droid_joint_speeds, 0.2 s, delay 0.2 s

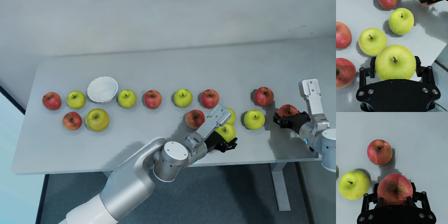R joints 43 50 -48 -85 76 39 -21, 616 -303 73, 75 10 -65, 13 -99 0, 56. L joints -51 15 63 -81 -55 41 9, 555 -104 82, 56 -59 -58, -72 -69 1, 64. Camera 163 -6 874, 51 8 -85, 1 -100 -8

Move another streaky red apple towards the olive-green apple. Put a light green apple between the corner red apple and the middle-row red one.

[0.06, -0.30, -0.02, -0.22, 0.14, 0.17, -0.42, 0.78, 0.09, 0.60, -0.22, -0.26, -0.11, -0.01, -0.15, 0.68]
